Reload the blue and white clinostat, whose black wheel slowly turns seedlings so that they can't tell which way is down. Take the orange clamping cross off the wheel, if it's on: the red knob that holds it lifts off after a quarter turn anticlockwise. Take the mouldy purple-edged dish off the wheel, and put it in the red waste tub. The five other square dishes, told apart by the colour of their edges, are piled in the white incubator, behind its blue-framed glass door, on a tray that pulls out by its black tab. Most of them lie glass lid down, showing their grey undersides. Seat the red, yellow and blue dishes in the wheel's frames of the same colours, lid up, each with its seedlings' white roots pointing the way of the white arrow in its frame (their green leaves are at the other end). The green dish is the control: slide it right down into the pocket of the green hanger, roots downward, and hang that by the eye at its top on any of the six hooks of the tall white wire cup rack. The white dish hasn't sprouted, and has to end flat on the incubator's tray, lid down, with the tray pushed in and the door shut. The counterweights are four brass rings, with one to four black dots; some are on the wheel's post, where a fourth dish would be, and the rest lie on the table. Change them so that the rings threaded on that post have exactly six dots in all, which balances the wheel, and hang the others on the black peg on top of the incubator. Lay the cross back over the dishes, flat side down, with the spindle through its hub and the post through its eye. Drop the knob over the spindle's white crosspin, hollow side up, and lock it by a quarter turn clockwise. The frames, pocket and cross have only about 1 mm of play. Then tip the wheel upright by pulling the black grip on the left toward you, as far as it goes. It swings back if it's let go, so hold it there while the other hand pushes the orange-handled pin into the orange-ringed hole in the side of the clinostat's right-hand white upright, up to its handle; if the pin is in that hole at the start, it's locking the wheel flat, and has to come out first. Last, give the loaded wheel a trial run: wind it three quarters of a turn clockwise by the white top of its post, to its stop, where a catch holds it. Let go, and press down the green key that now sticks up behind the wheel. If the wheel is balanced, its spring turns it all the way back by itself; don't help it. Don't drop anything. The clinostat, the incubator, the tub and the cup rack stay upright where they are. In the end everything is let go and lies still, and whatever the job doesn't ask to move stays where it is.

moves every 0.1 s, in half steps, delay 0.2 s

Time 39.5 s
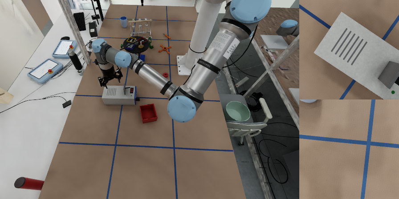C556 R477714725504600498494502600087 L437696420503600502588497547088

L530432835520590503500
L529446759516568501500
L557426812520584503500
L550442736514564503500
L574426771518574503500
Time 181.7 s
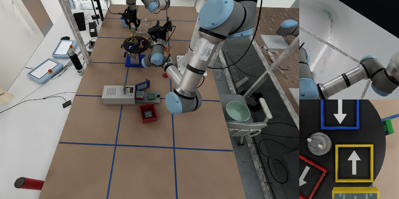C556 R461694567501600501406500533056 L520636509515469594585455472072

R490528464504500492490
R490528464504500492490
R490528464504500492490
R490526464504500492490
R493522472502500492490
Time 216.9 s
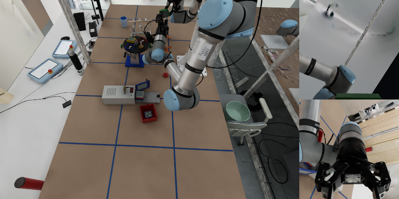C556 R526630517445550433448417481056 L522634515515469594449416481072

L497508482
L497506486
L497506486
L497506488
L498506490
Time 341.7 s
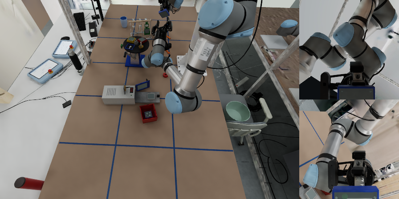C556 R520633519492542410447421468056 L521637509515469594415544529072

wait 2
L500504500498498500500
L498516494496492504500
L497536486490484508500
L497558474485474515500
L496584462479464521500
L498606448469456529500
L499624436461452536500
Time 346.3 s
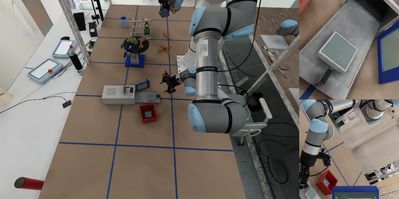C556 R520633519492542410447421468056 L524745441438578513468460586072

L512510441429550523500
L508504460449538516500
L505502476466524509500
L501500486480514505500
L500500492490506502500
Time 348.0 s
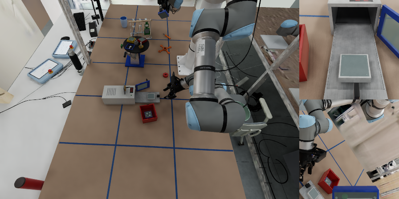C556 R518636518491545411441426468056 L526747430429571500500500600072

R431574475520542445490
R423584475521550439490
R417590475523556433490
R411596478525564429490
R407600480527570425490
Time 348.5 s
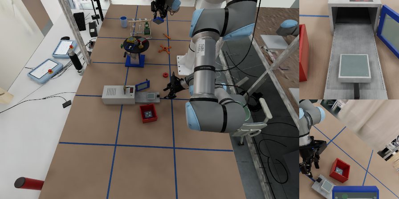C556 R509647515488556418417449477056 L526747430430571500500500600072

R405604484527578425490
R403604490529584423490
R404604496529590423490
R406604502529594425490
R410600508529600427490
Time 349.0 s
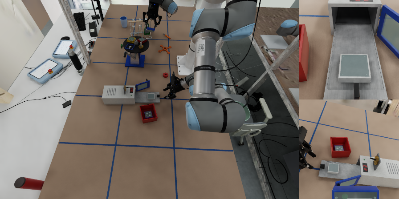C556 R495662512485573433401487509056 L526747430430571500500500600072

R415596514529604431490
R419590519529606435490
R423584523529608439490
R429576529530608443490
R435570533530608447490
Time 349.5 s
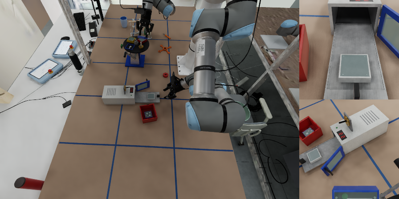C556 R482677514485588454420517558056 L526747430429571500500500600072

R443562536530606453490
R450554538530604457490
R456546538530600463490
R462538538529596467490
R468530537529590473490
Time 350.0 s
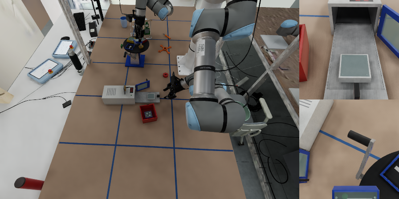C556 R473688519490597476469520593056 L526747430429571500500500600072

R473524535527582477490
R477518533525574481490
R481514531521564485490
R485508527518554489490
R489506520514544491490
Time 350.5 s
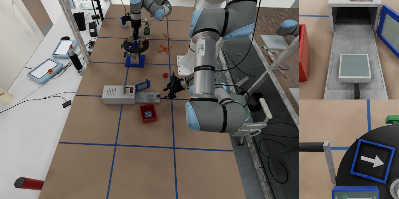C556 R469692524497600493514507599056 L526747430429571500500500600072

R491502514510532494490
R494500510508520496490
R494498506504512498490
R496498502502506500490
hold
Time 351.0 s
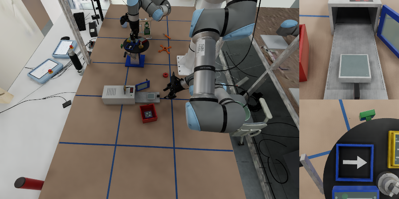C556 R468693526500600500532500595056 L526747430429571500500500600072

hold
hold
hold
hold
hold
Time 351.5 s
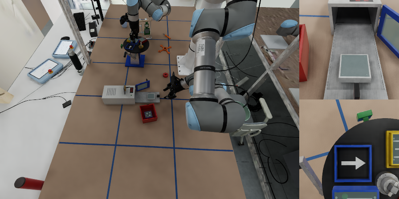C556 R468693527500600500533500594056 L526747430429571500500500600072

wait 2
R492508504502500500490
R484516507504500502490
R478522509506500502490
R472526509506500504490
R468528511508500504490
R468528511508498504490
R466528511508498504490
R468528511508498504490
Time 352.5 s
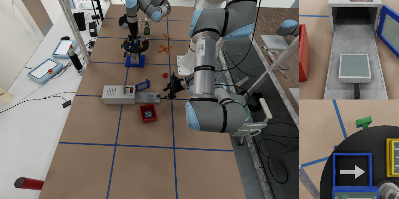C556 R464696528498600503533497594056 L526747430429571500500500600072

R468528509506500504490
R476522507506500504490
R476520507
R478518507504500504490
R478518507
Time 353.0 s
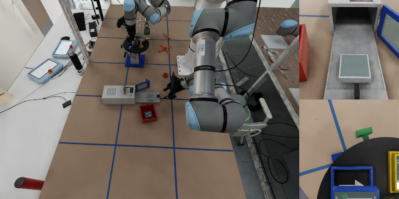C556 R459700530496600507533494594056 L526747430429571500500500600072

R480518507504500502490
R482516507
R486518505
R492518502
R496518502
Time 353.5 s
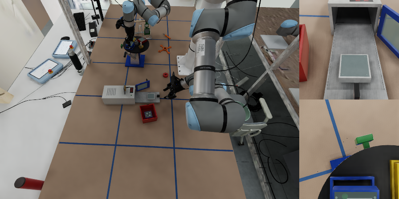C556 R456703531495599509533493594056 L526747430429571500500500600072

R498518500
R500516500
R502516502
R504518502
R504518502
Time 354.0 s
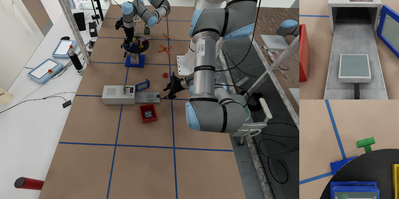C556 R455705531495599509533493594056 L526747430429571500500500600072

R504518502
R504516502
R504514500
R504510500
R506510500
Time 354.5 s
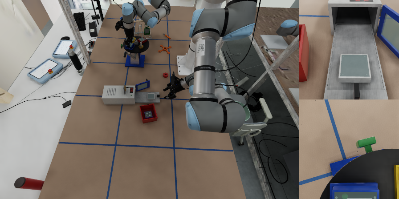C556 R455706531495599509533493594056 L526747430429571500500500600072

R506508498
R508508496
R508506496
R506506496
R504506498496500498490
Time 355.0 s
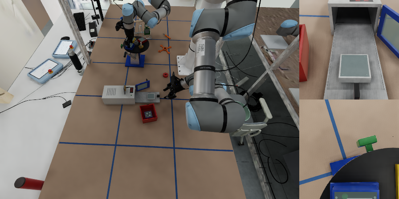C556 R456707530495599509533493594056 L526747430429571500500500600072

R502506500
R500508500492500496490
R500506500490500496490
R498504500488500495490
R498504500488500495490
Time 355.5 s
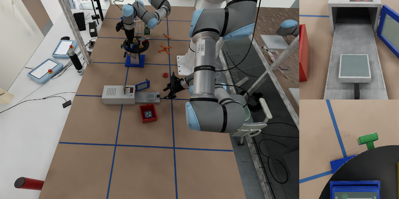C556 R456708530496600507533494594056 L526747430429571500500500600072

R498504502488500495490
R500504502488500495490
R500502502492500496490
R500502502494500498490
hold
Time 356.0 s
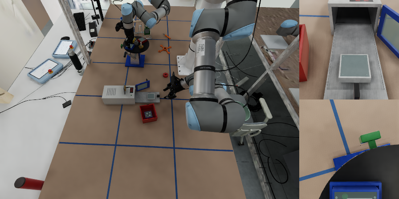C556 R456709530499600501533499594056 L526747430429571500500500600072

hold
hold
hold
hold
R498502502500500498514
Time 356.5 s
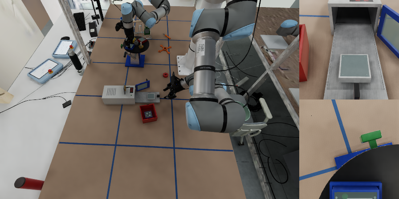C556 R456709530499600500533500594056 L526747430429571500500500600072

R498502502500500498511
R498502502500500498511
R498502502500500500511
R500500500500500500508
hold
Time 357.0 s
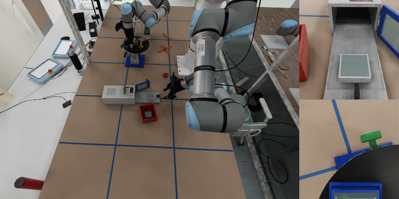C556 R456709530500600500533500594067 L526747430429571500500500600072

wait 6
R500488500
R500476500
R500474500
R498462500
R498458500
R498454500
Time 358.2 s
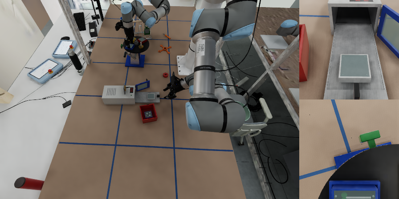C556 R456707530500600500533500594067 L526747430429571500500500600072

R498452500
R498450498
R498448498
R508458496
R516466493
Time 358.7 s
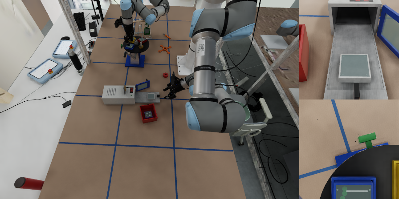C556 R456700531500600500533500594067 L526747430429571500500500600072

R524474491
R526482489
R528486489
R527490487
R528492489
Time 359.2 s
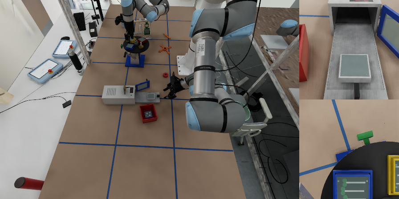C556 R459696530500600500533500594067 L526747430429571500500500600072

R526494491
R524494491
R522496493
R518498495
R516498495
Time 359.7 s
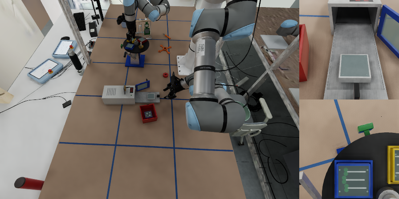C556 R462694528499600500533501594067 L526747430429571500500500600072

R514500495
R514500495
R512500495
R512500497
R512500497
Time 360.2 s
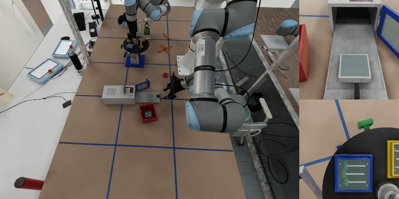C556 R464694528499600500533501594067 L526747430429571500500500600072

R512500497
R510500498
R510502498
R510502498
R510502498
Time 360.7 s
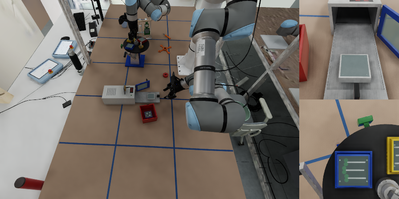C556 R466693527499600500533501594067 L526747430429571500500500600072

R510502498
R510500498
R510500498
R510500498
R508502498
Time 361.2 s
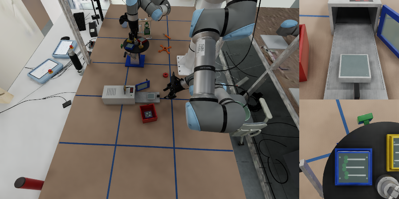C556 R467693527499600500533501594067 L526747430429571500500500600072

R506502498
R504502500
hold
hold
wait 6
L488504501500500500460
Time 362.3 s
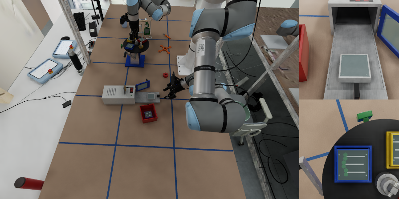C556 R468693527500600500533500594067 L526747430429571500500500600072

L478508501500500500460
L474508501500500500460
L466510499
L462510500500500500470
L466510499500500500484
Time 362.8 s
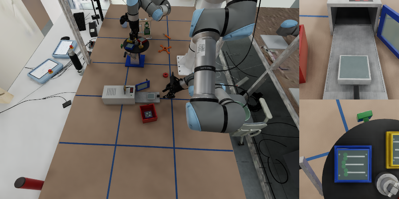C556 R468693527500600500533500594067 L524748431430571500500500600041

L466514499500500500494
L468520499500500500494
L468526499
L468528499
L474522499
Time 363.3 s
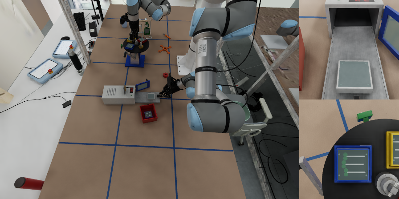C556 R468693527500600500533500594067 L519750431430571500500500600026

L482516499
L488510499500500500474
L494504498500500500474
L496502498500500500474
hold
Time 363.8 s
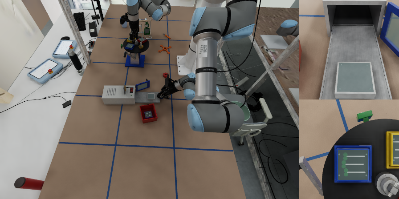C556 R468693527500600500533500594067 L516753431430571500500500600025

L498500500500500500490
L498500500500500500491
L498500500500500500491
L500500500500500500491
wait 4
L488500499
L476500499
L464500500
L456500500
